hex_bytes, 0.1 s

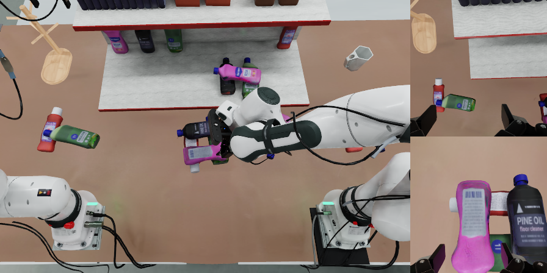R 42 907 318, -38 92 -8, -14 3 99, 79. L -449 532 620, -3 100 -2, 100 3 0, 88. Camera 1044, 0 93 36, 100 0 0

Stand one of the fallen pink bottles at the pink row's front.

8048008268008008001CA800800800800800800015
